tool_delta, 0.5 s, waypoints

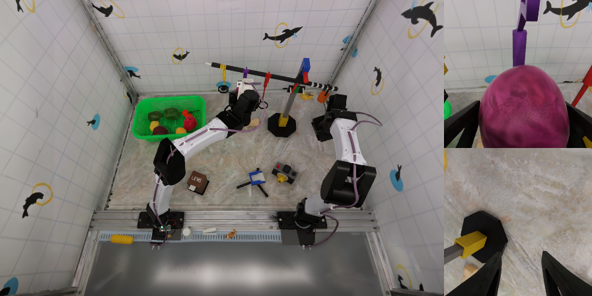R 397 778 521, 11 91 41, 28 36 -89, 37. L 70 651 644, 9 25 96, 100 0 -9, 72. Camera 945, -3 87 50, 100 4 0

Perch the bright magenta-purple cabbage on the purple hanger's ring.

R500500500500500500499 L491500506500500500495
